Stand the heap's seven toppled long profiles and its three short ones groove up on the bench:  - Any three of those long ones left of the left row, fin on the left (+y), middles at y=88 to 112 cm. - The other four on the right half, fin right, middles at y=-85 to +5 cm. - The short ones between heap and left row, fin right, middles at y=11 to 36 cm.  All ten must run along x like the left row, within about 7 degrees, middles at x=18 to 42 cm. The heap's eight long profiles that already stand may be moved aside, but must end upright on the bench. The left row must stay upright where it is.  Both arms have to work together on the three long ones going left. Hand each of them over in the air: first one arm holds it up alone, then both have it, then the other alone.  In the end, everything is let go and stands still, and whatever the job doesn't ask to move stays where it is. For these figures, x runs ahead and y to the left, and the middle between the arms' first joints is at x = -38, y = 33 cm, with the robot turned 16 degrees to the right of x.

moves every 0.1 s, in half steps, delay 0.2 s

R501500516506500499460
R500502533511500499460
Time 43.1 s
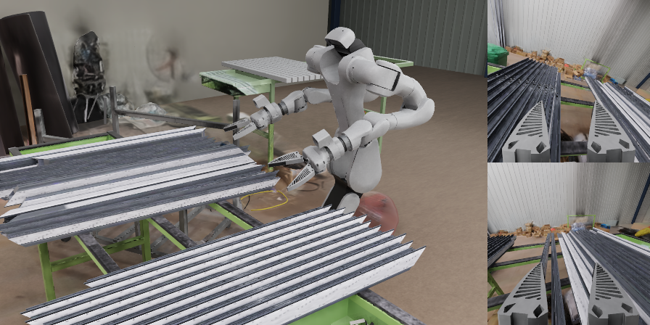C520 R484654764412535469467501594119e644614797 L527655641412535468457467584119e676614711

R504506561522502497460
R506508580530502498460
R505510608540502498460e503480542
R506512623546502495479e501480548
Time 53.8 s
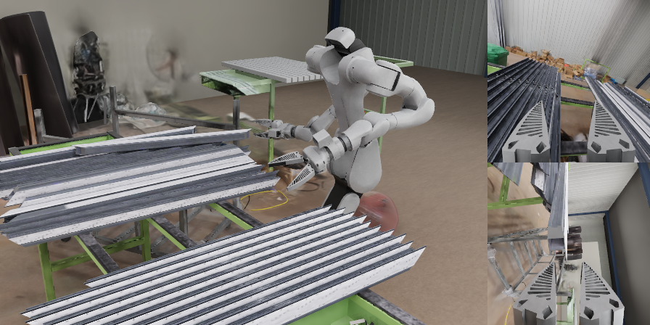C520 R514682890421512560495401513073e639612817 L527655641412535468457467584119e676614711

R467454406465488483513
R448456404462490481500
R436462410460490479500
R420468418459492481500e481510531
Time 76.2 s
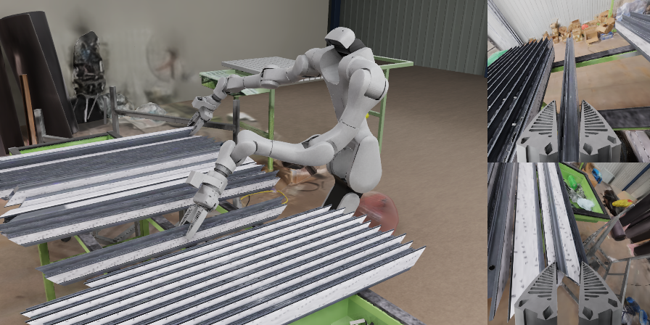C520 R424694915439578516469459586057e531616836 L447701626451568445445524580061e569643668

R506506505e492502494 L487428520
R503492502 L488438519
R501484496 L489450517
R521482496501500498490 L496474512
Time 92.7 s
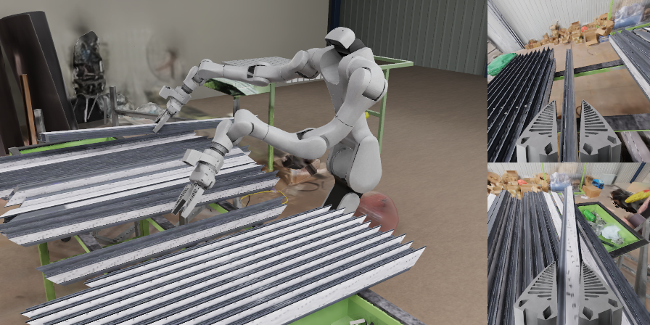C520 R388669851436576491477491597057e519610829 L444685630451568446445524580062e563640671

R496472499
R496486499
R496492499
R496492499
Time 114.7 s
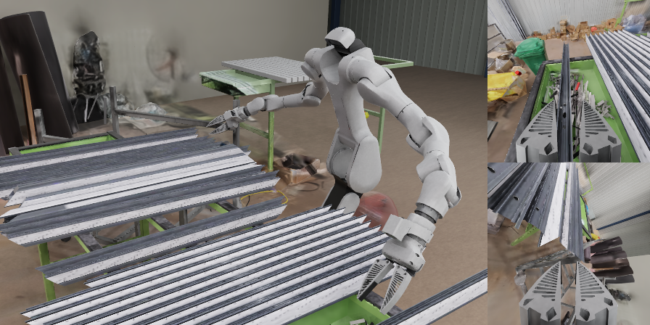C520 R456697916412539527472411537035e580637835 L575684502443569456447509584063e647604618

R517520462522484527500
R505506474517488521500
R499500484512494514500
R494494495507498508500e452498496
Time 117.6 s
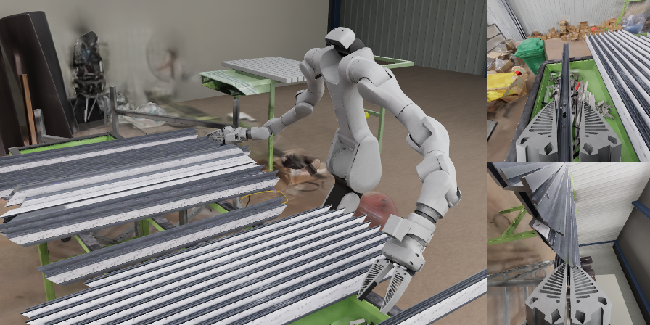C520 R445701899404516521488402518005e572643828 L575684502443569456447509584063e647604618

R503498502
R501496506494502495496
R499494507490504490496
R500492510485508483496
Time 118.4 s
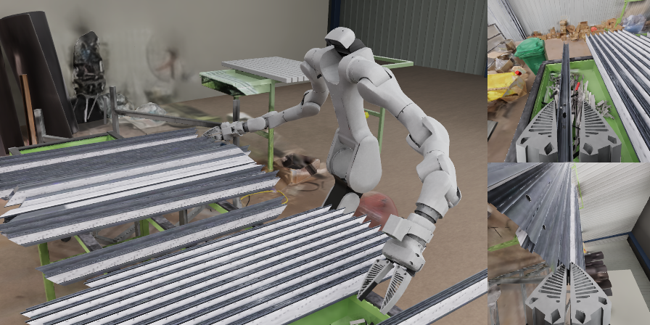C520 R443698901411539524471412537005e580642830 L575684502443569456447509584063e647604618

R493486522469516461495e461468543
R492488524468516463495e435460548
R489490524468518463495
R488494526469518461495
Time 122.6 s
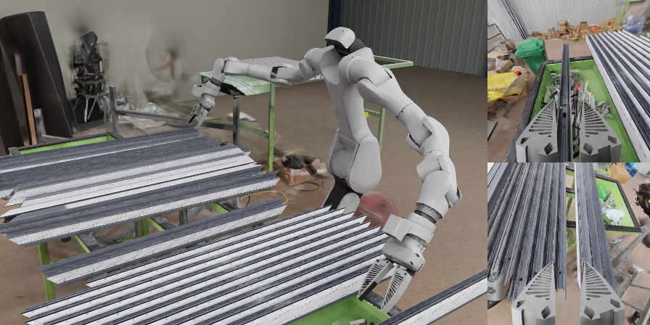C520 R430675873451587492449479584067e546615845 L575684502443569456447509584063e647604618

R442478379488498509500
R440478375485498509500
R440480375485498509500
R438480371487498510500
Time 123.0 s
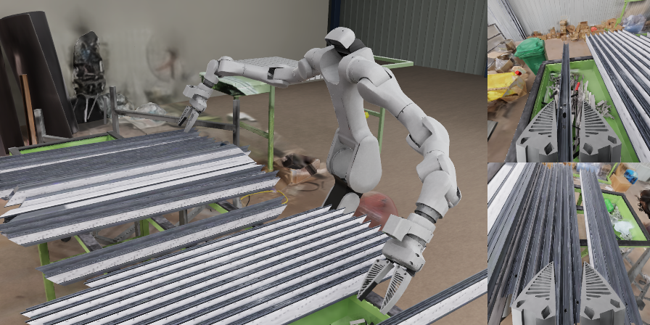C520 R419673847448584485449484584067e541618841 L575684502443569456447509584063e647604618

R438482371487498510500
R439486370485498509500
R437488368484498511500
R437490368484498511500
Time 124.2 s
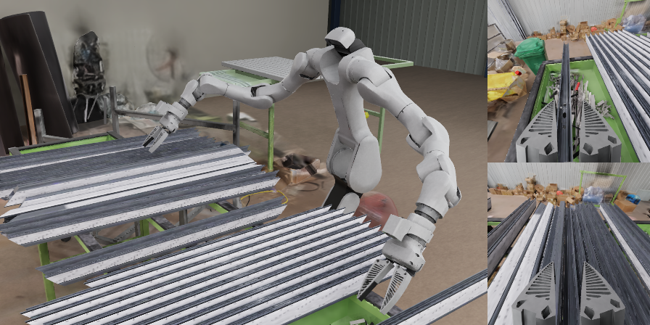C520 R388677777436569465447494585067e522632809 L575684502443569456447509584063e647604618

R476502446495498506500
R488498470
R494498485
R494496495
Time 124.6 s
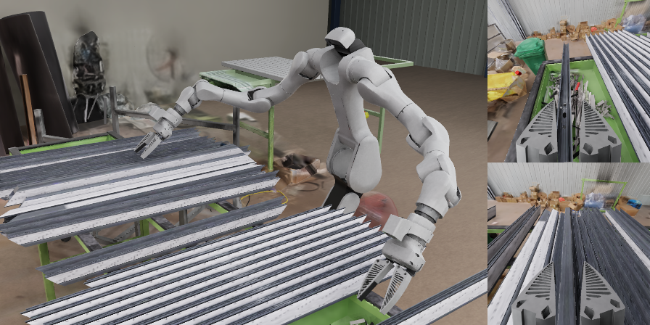C520 R384679769435566462446496584067e520633803 L575684502443569456447509584063e647604618

R495496496
R496496495
R496496495
R497496498
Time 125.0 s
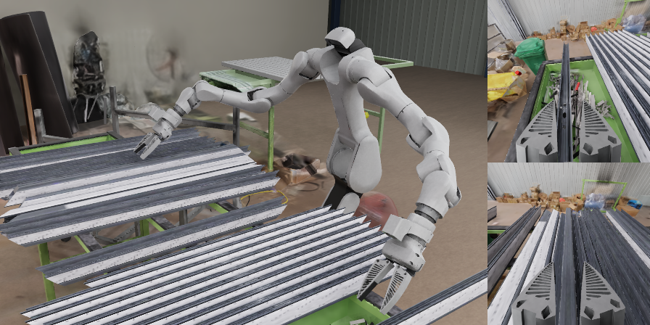C520 R384679769435566462446496584067e520633803 L575684502443569456447509584063e647604618

hold
hold
hold
hold
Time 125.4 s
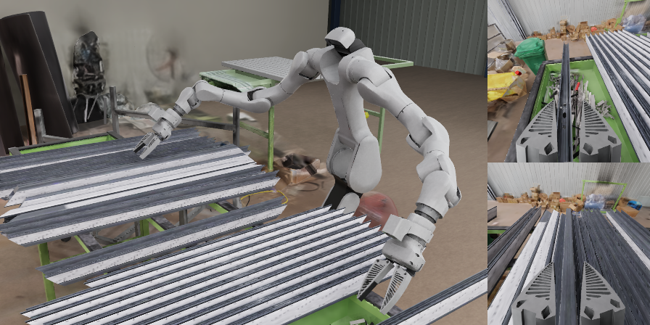C520 R384678768435565462446495584067e520633802 L575684502443569456447509584063e647604618

R499530502
R499560502
R503574502
R506570502
R503550502
R504536501
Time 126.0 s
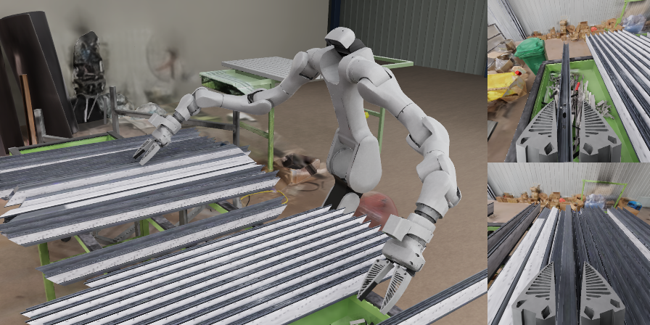C520 R383688769434565462446495584067e521635801 L575684502443569456447509584063e647604618

R504520501
R504512501
R504510501500500497460
R504508501500500497460
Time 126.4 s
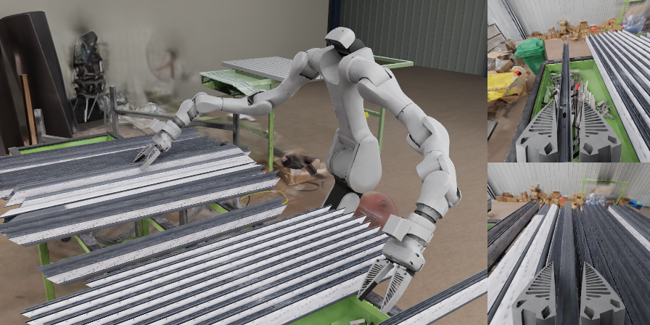C520 R383692769434565462446495584059e522635800 L575684502443569456447509584063e647604618

R503504500500500500460
R502502504500500500460
R502502504500500500460
R500502503500500500460
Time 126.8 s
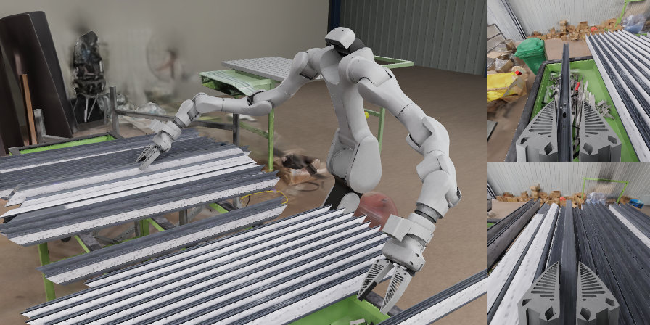C520 R383693768435565462446495584042e522635800 L575684502443569456447509584063e647604618

R500490503
R500480503
R500454503
R497432500
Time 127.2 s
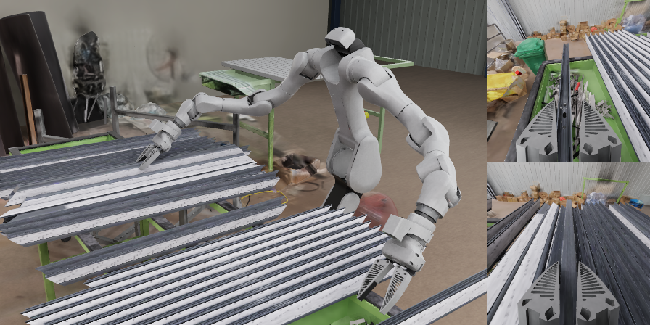C520 R384692769435566462446495584042e522635801 L575684502443569456447509584063e647604618

R496406499
R491390498
R491394498
R490408503
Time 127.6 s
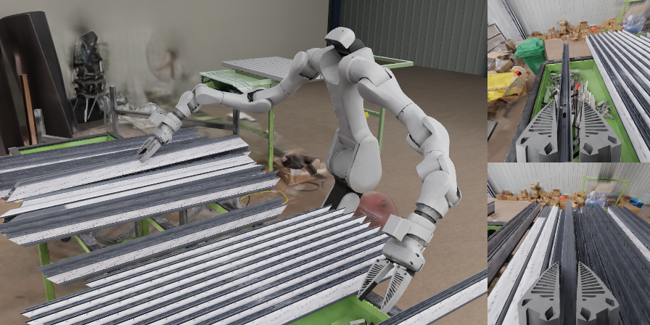C520 R384677769436567462446495584042e519632803 L575684502443569456447509584063e647604618

R492430501
R495446496
R498468496
R496480495
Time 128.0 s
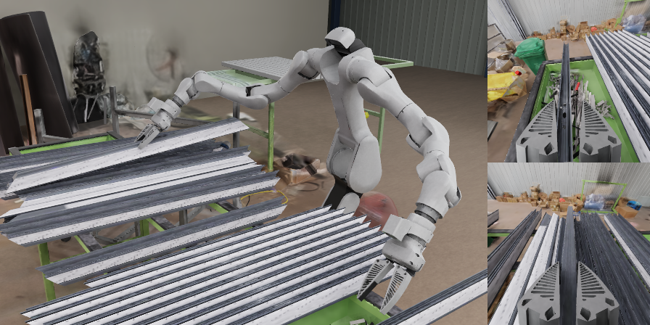C520 R383667770435566463446495584042e517629804 L575684502443569456447509584063e647604618

R498486493
R499488494
R499490494
R499490494
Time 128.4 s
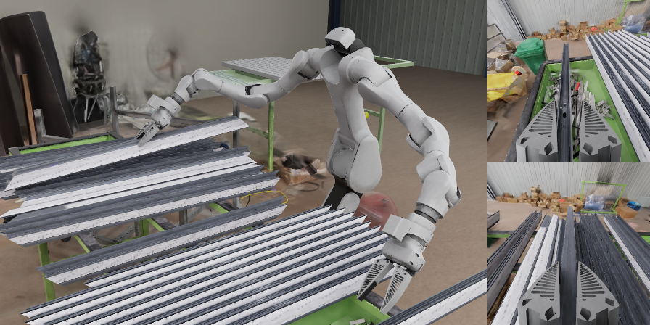C520 R383666769435566463446495584042e516628804 L575684502443569456447509584063e647604618

R500492497
R498494499
hold
hold
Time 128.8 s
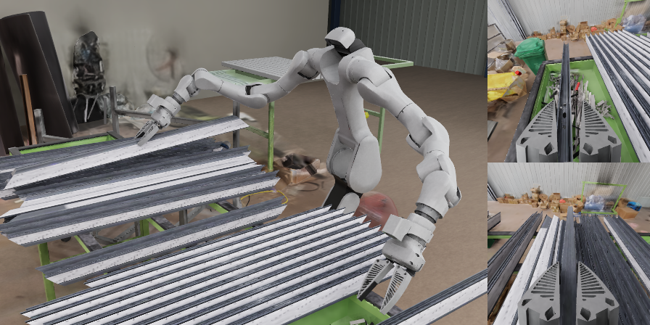C520 R383665769435566462446495584042e516628804 L575684502443569456447509584063e647604619

hold
L492496514496502502514
L485490526492504504514
L474486553488506506509
L465478572484508508500
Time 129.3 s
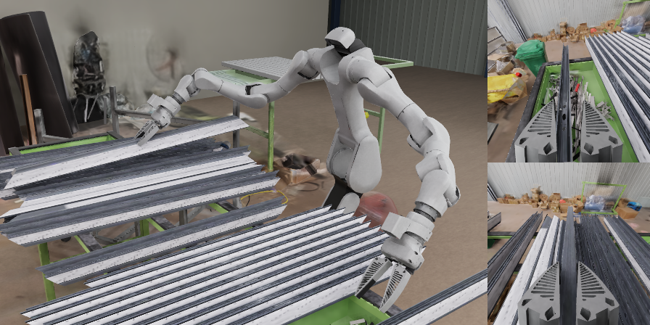C520 R383665769435566462446495584042e516628805 L573682504441567455448511585075e651606622

R506490499500496500490 L454472596476512512500
R513482500500490500490 L448468609472514514500
R523466503500480500490 L446462615471514515500
R533458503500472500490 L450456613469514514500
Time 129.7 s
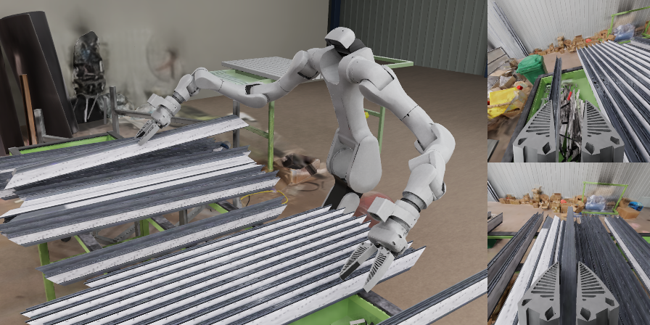C520 R384663769436565459443496582042e516627807 L563675520433554450453522586076e662615636

R544444506500464500490 L449456615468514516500
R554434506500458500490 L449454615468514516500
R563424503499456502490 L454454616468514516500
R568420500497458500490 L454450616465516516500
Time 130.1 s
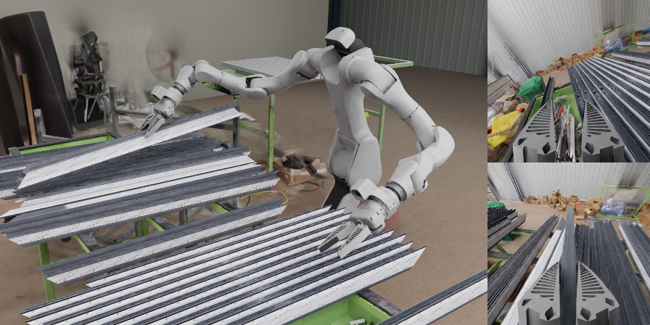C520 R396650767452564441422498562042e515618818 L550664545422533447460539583076e671624656

R578422487497458498490 L456450615465516516500
R583418481496458495490e487434533 L459448615467516517500
R588416472495460494490e492426539 L461446616467516517500
R584408476496466495490 L461446616464514517500
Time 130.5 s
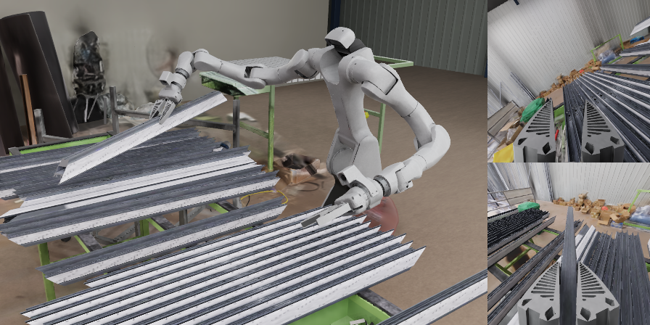C520 R413636762475563427406504535042e514606826 L541654568413511451464554576076e673627669

R585408472496470495490 L465446617464516517500
R583404471496474495490 L468446617464516517500
R581396464495476496490 L471450616465516516500
R588388452494476495490 L470450618465516519500
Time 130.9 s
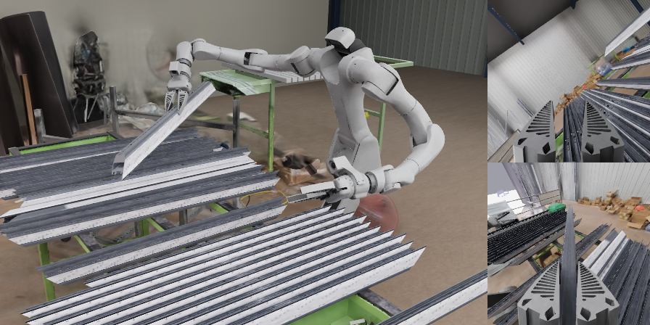C520 R430626756495563423402512516042e515593833 L534644588409492460465567565076e672629677

R600382439492476494490e517404521 L474448619465516519500
R609378430492476494490e516406515 L476448620464518517500
R617382424492478491490e513420510 L478446620463518519500
R618386422495480491490e508438503 L480446621463518519500
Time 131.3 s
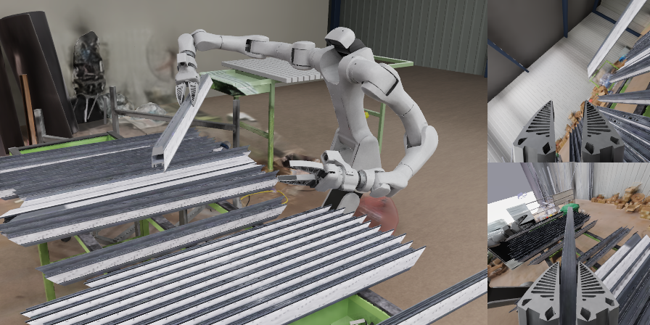C520 R447615747510561422402519502042e517578836 L528634612407473475464579550076e669633682

R605404427496484492490 L484446622463518519500
R599440435500488487490 L487444621463518519500
R599454435502490484490 L491440619461518521500e486512495
R600454433502490484490 L494438622461518521500e493506482
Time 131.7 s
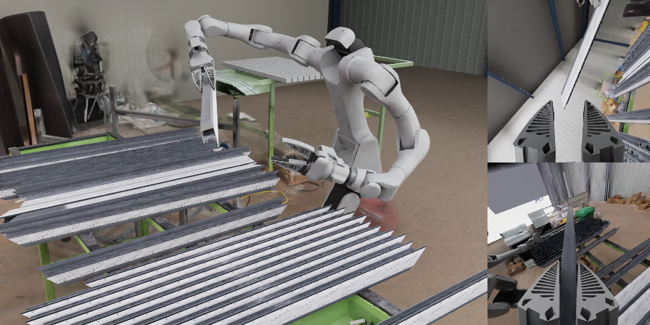C520 R472596731526557422405528489042e517568837 L525623640410456500458586530076e664637684

R601458431502492484490 L499442626460520519500
R601460431502494484490 L502444625460520519500
R601464431504494485490 L506444623460520519500e499500472
R601466431504494485490 L509444623460520519500e507496462
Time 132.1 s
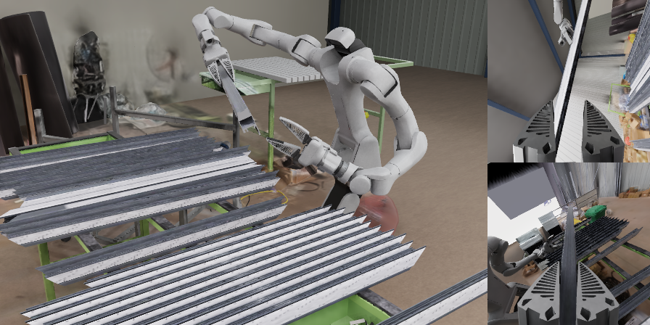C520 R492586716536553423409539484042e515563834 L524612664418448525449585511076e663639682

R589472440504496485490e477484474 L513448621458518518500
R576478450504496488490e478488473 L516448621460518519500
R554498466504498488490 L516452603465516516500
R538502477505498491490 L517458589469514514500e500496457
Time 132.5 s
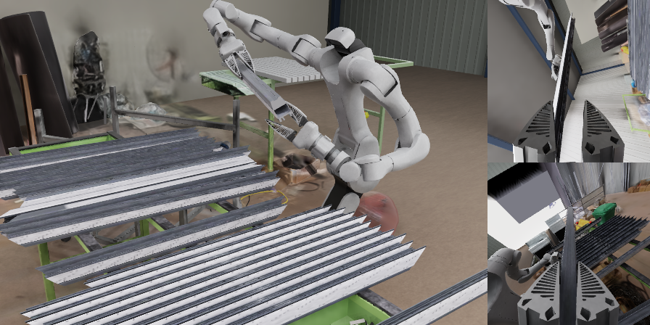C520 R508579704542550424413546482042e512559830 L527602688429449549439579495076e663638676

R520502487 L513472565477510510500e502494461
R508504496 L509484547484508508500
R500504500 L504492524492504504500
L501494508
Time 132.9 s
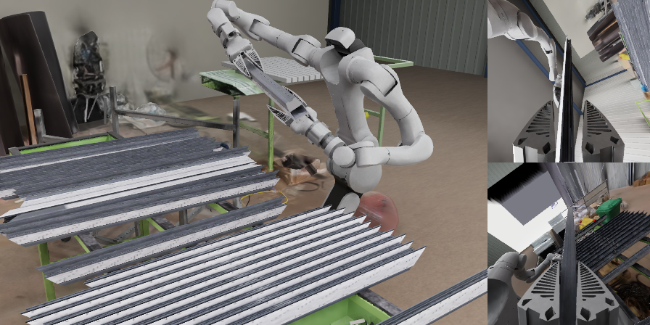C520 R512579702544550425414548481042e511558828 L529597700436452560434574489076e662638672

hold
hold
hold
L478480498499500502500
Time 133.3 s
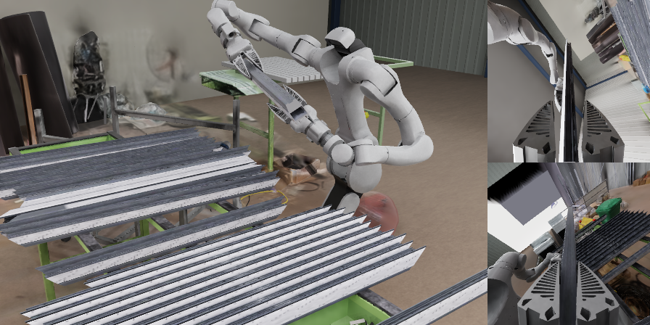C520 R512579702544550426415549482042e511558828 L529597700436453561434574488076e660639670

L458460498499500504500
L452446501498504506500
L448444498499504504500
L451452498
L458458498499502504500
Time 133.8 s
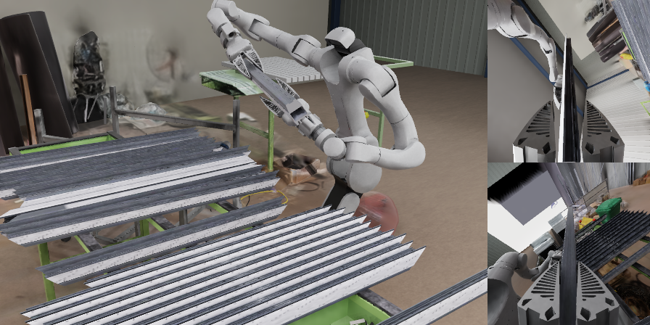C520 R512579702544550426415549482042e510558828 L519588699437452561432572488076e652644666

L470468500e458510465
L476474499e468504470
L484486498
L492492497
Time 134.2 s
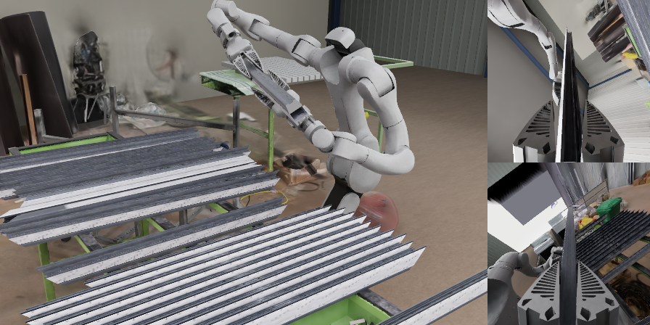C520 R512579702544550426415549482042e510558828 L513581699439451562431571488076e642648660

L497496498502500501460
L498500499502500501460
L501500498502500501460
R497506500 L497502500500500500460
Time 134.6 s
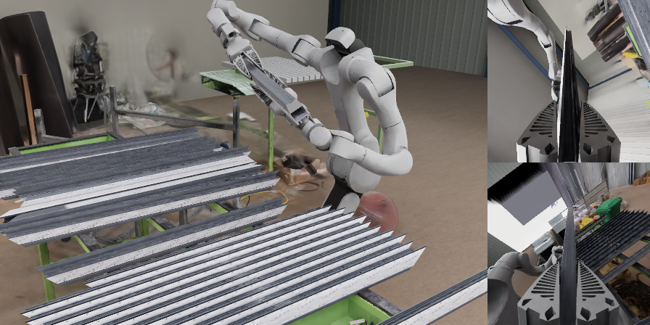C520 R512578702545549425415549481042e510558828 L512580699439450562430571488056e641648659

R497506500 L497502500498500499460
R497506500 L497502500498500499460
R497506500
R497506500
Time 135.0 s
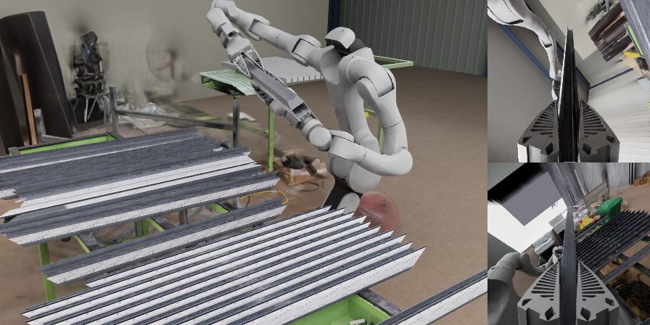C520 R512578702545549425415549481042e511558828 L512580699439450562430571488055e640648659

R497506500
R497506500
R497506500
R497506500
R497506500
R497506500
R497506500500500503526
R497506500500500503526
R499506502502500501525
R510500500501498498507
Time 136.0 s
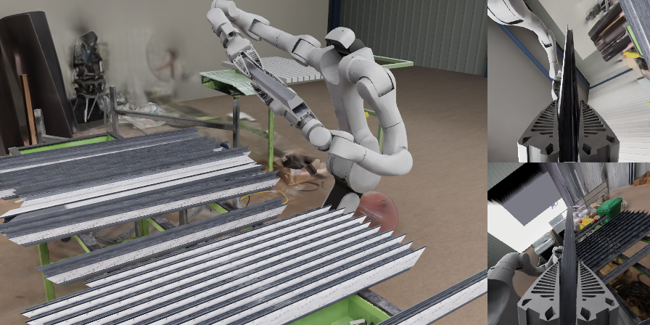C520 R510579702543550425414548482059e511558828 L512580699439451562430571488055e640648658

R512500501501498498505 L498502499
R512498501 L498502499
R512498501
R503482500
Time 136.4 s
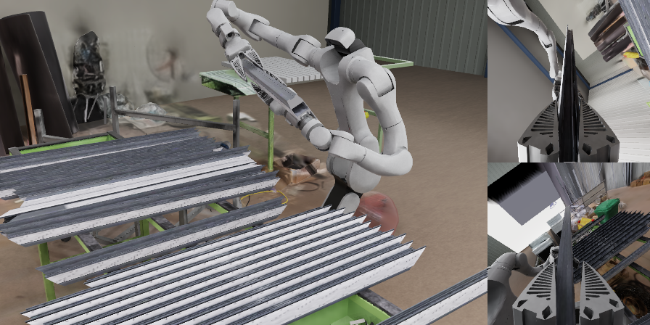C520 R510579702543550425414548483063e510558828 L512580699440450562430571488055e640648658

R491464498
R475442496
R459438494
R461436492
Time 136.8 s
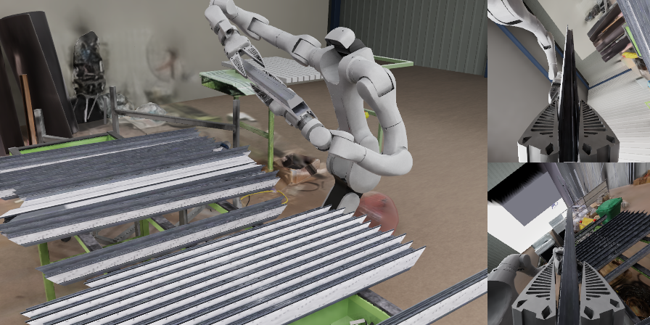C520 R507571702545549426415550482066e508554824 L511581699439451562431571488055e640648658

R462438493
R476464494 L507500485502496497490
R491488498 L510500470503492492490
R499500502e509484505 L519504446505486484490
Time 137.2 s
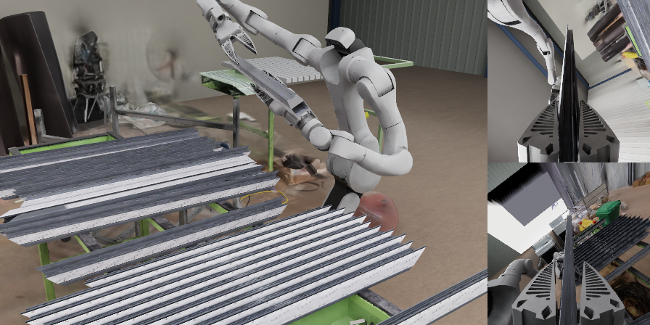C520 R502562700545549426415550482066e507549819 L512581697437452561432572487055e644646659

Re511484506 L526506427506482479490
R500494500 L533512404508476473490
R500496500 L538516393510472467490
L538524388514470465490
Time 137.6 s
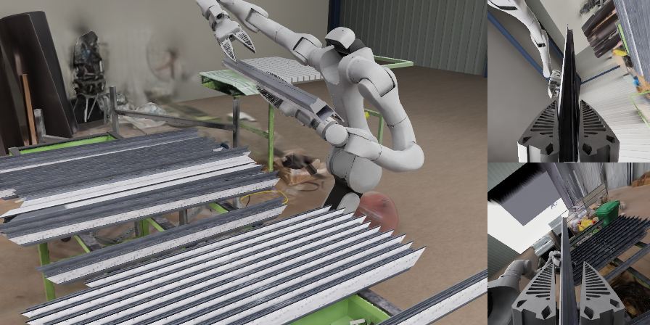C520 R502561700545550426415549482066e507547818 L517581683425458551443580482055e656639661

R497504500 L537530390516470467490
R497504500 L536532388517470468490
Re511486506 L537532387518470466490e579396541
R488508506502504501460e511490511 L537536390520470467490e568398543
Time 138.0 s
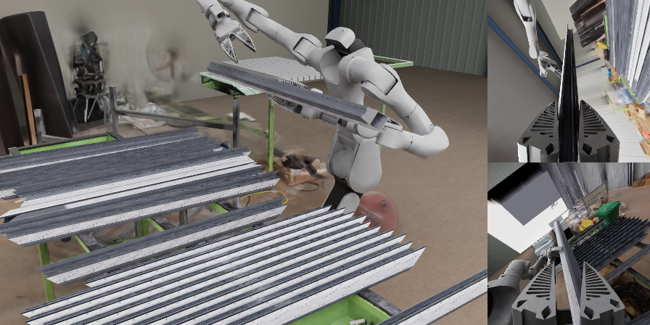C520 R502562700545550426415549482066e507546819 L525584659409473530466592481055e676622667

R481506511500508503460 L536540391523468470490
R457532523504516501478 L536542391524468473490
R439550534510522500500 L537542390524468473490
R422568546513528500500 L538546393525470474490
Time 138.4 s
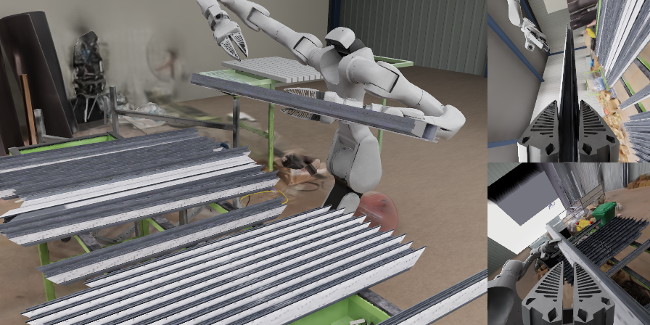C520 R497565702539552424413548488023e509547821 L532591637401489506489599490055e687605675

R410578552514530501500 L535548396527470475490
R408582558514532501500 L535550396528468476490
R408582558514532501500 L535550396529468479490
R412584561514530501500 L533554399530470480490
